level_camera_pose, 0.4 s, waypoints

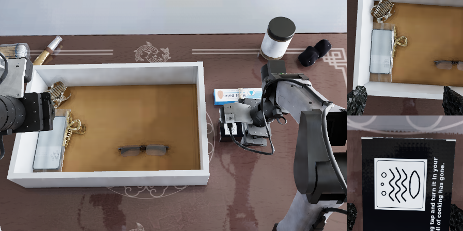R 172 838 342, -33 94 -2, -2 1 100, 87. L -286 551 263, -2 90 43, 100 -1 6, 74. Camera 860, -2 91 42, 100 2 0
R543710335467594498498501600087 L428638316498590543600499506074

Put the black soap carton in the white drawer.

R543710336465594499498501600072 L429638316497590543600500506074
